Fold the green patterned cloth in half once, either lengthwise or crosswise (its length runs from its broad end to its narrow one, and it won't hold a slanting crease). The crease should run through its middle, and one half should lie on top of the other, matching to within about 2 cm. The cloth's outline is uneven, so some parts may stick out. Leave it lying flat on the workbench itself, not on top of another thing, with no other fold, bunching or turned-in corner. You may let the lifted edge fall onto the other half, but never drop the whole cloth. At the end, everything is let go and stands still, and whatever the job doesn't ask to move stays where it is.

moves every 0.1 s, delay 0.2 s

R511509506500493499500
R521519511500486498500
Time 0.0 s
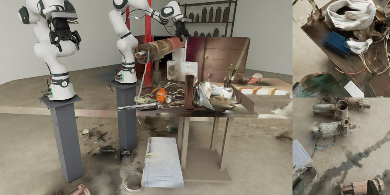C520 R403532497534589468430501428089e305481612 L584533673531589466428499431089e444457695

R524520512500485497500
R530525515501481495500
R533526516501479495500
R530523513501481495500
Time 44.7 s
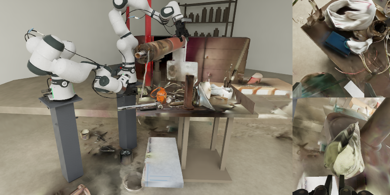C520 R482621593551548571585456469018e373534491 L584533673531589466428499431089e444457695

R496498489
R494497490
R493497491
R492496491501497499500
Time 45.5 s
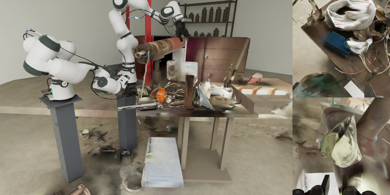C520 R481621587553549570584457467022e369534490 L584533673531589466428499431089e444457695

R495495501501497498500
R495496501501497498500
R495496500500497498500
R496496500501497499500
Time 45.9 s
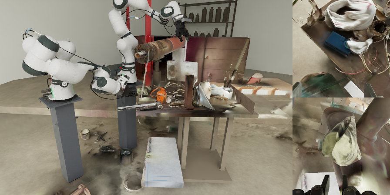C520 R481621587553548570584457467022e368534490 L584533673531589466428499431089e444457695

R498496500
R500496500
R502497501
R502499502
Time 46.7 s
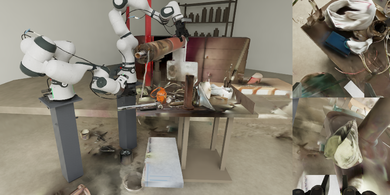C520 R479620587551547572584456469022e365535489 L584533673531589466428499431089e444457695

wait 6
R500499510497499499540
R500496520496498498540
R500493528494497498540
R500491531492497497540
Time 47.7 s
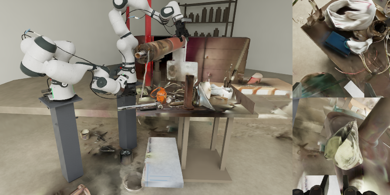C520 R479620588551547572584456469029e366535490 L584533673531589466428499431089e444457695

R501491531492497498540
R502491528492498499537
R508495524494500500527
R513498521495502501518
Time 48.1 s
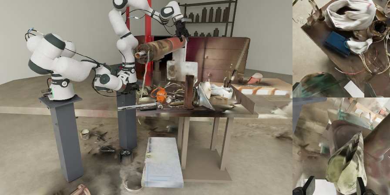C520 R480618599549548573584451476067e376532493 L584533673531589466428499431089e444457695

R518501520497503502508
R522502519498503502500
R525503519498503502500
R527503519498504502500
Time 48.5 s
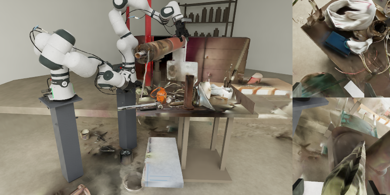C520 R483617608547550572584450480089e388527498 L584533673531589466428499431089e444457695

R527503514499503501500
R527502509499503501500
R526501500499502501500
R525501494500501502500
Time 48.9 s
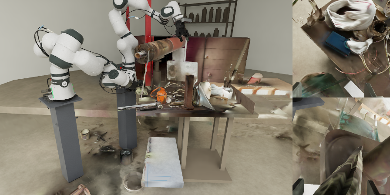C520 R490618614546551572585450481089e396527503 L584533673531589466428499431089e444457695

R522501492
R520501492501500502500
R517501494
R511500496503501502500
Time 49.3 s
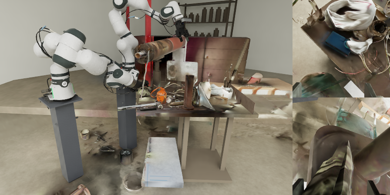C520 R496618613546553572584449483089e399527505 L584533673531589466428499431089e444457695

R510500497503500502500
R509499497503500502500
R511499496
R511498495502500501500
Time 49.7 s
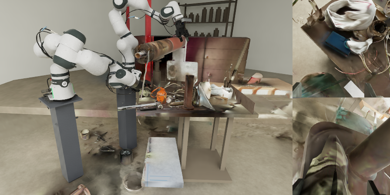C520 R499618612544553572585450485089e399528505 L584533673531589466428499431089e444457695

R509498496
R506498497
R504498498
R502499499
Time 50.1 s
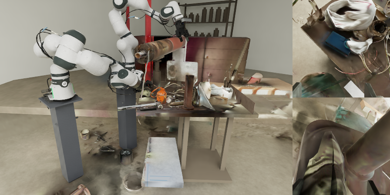C520 R502618611543554573586451486089e399529504 L584533673531589466428499431089e444457695

R501499499
hold
hold
hold
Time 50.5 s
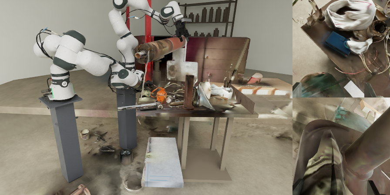C520 R502618611543553573586451485089e399529504 L584533673531589466428499431089e444457695

hold
hold
hold
hold
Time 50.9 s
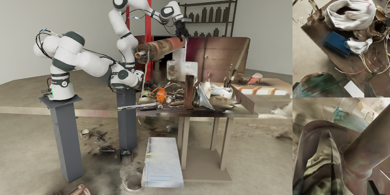C520 R502618610544552573586451484089e398531504 L584533673531589466428499431089e444457695

R497501495501499508500
R494502491503498515500
R496501490502499514500
R496500486502499516500
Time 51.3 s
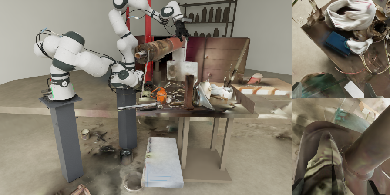C520 R502618611541553575587454484089e398531503 L584533673531589466428499431089e444457695

R494502488501499517500
R493503488501499518500
R496503490500500513500e498494499
R497506491499500513500e500496500
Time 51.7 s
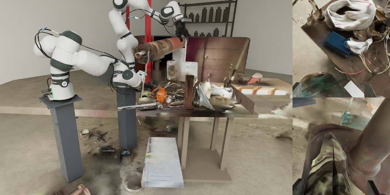C520 R500618608531554578593468485089e396530502 L584533673531589466428499431089e444457695

R497508492499500513500
R498511492499500514500
R499510493499500512500
R501508495499501508500
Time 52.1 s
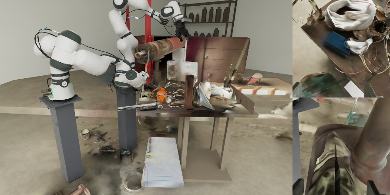C520 R499619606524555580597480485089e395530501 L584533673531589466428499431089e444457695

R502505498499501505500
R502504501499501504500
R501504502499501503500
R502504501499501503500
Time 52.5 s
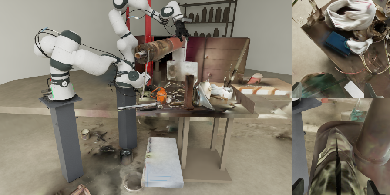C520 R499620604520556580598485486089e395530502 L584533673531589466428499431089e444457695

R502504501498501502500
R502504500
R501503500e501502501
R500503499e500502500
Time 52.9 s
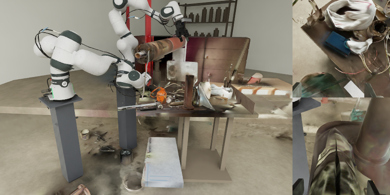C520 R499620605519556581598488485089e395530502 L584533673531589466428499431089e444457695

R499503498
R499503498
R499502498
R499501499
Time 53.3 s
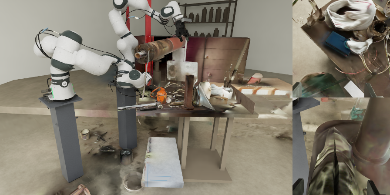C520 R499621605519557580598488485089e396530502 L584533673531589466428499431089e444457695

hold
hold
hold
hold
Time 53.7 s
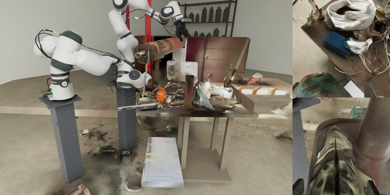C520 R499621605519558579598488486089e396530502 L584533673531589466428499431089e444457695

hold
hold
hold
hold
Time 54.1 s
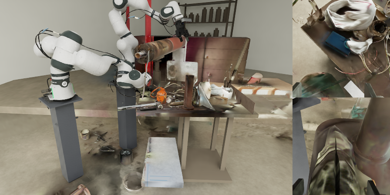C520 R499621605519558579598488486089e396530502 L584533673531589466428499431089e444457695

hold
hold
hold
hold
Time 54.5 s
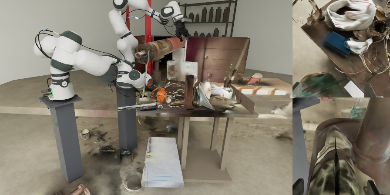C520 R499621605519558579598488485089e396530502 L584533673531589466428499431089e444457695

hold
hold
hold
R499499500501500500466
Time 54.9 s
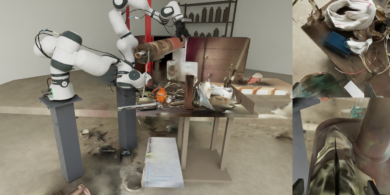C520 R499621605519558579598488485089e396530502 L584533673531589466428499431089e444457695

R499499500501500500466
R499499500501500500467
R499499501500500500478
R499499501500500500488
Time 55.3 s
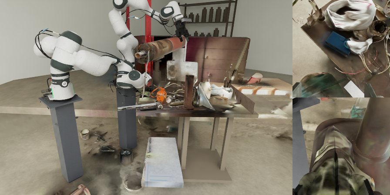C520 R499621605519558580598488485072e396531502 L584533673531589466428499431089e444457695

hold
hold
hold
hold
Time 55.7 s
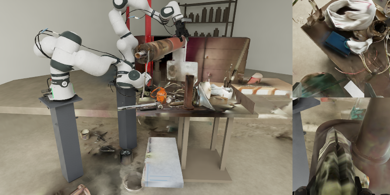C520 R499621605519557580598488485055e395531502 L584533673531589466428499431089e444457695

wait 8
R502496496499500493500
R504490493498500486500
R505489491497500479500
R505488490498500476500
R503492492499500481500
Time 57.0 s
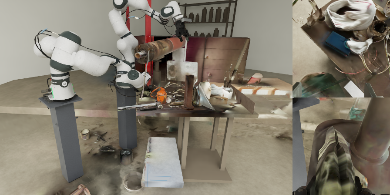C520 R500620604523557579597482485055e394531501 L584533673531589466428499431089e444457695

R504495493499501481500
R506496493499501480500
R506497496500501483500
R506497496500501481500
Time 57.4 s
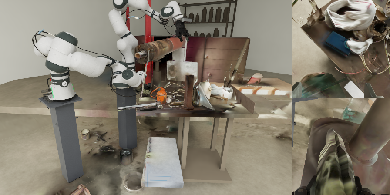C520 R500618601533555577592464487055e390532499 L584533673531589466428499431089e444457695

R507497494500501479500
R506497495500501482500
R505497497501501488500
R504497499501501492500
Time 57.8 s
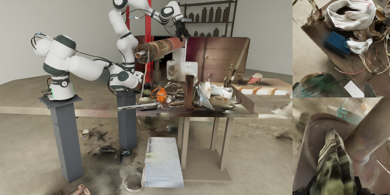C520 R501617599542551575585449488055e388535497 L584533673531589466428499431089e444457695

R504497500501501495500
R504498500501501496500
R503498500501501496500
R503499500501501497500
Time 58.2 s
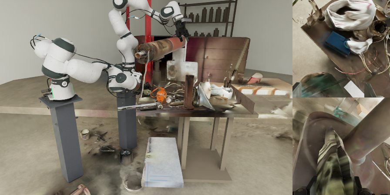C520 R502617599545549575582444488055e386539496 L584533673531589466428499431089e444457695

hold
hold
hold
hold
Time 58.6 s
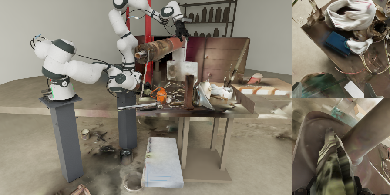C520 R502616599547547575580441487055e386540496 L584533673531589466428499431089e444457695

hold
hold
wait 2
R500500500499500500489
R500500500499500500489
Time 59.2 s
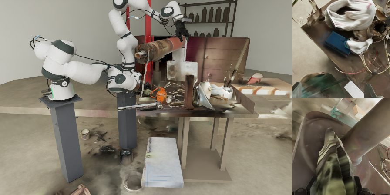C520 R502616599547546575580441486055e385541496 L584533673531589466428499431089e444457695

R500500500499500500491
hold
hold
hold
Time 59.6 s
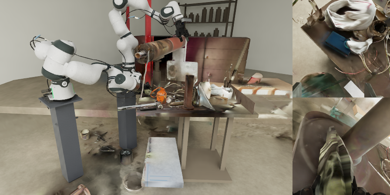C520 R503616599547546575580441486044e385541496 L584533673531589466428499431089e444457695

hold
hold
hold
hold
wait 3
